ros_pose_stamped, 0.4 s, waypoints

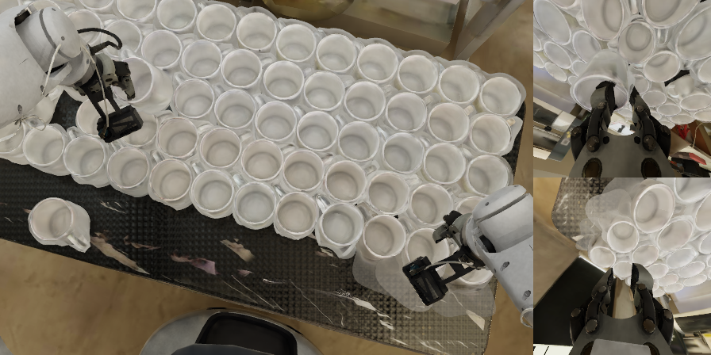R 385 -284 207, 0 0 -100, 69 73 0, 30. L 504 357 198, 14 -18 -97, -57 79 -23, 20. Camera 236 8 1144, 18 5 -98, 26 -97 0
right_pose: {position: {x: 0.3845, y: -0.2839, z: 0.2065}, orientation: {x: 0.369, y: 0.930, z: 0.000, w: 0.000}}
right_gripper: {position: 0.0302}
left_pose: {position: {x: 0.5041, y: 0.3571, z: 0.1983}, orientation: {x: -0.308, y: 0.944, z: -0.109, w: 0.041}}
left_gripper: {position: 0.0198}

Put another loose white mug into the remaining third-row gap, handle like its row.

right_pose: {position: {x: 0.3846, y: -0.2839, z: 0.2064}, orientation: {x: 0.368, y: 0.930, z: 0.000, w: 0.000}}
right_gripper: {position: 0.0308}
left_pose: {position: {x: 0.5177, y: 0.3617, z: 0.1951}, orientation: {x: -0.346, y: 0.930, z: -0.114, w: 0.050}}
left_gripper: {position: 0.0129}
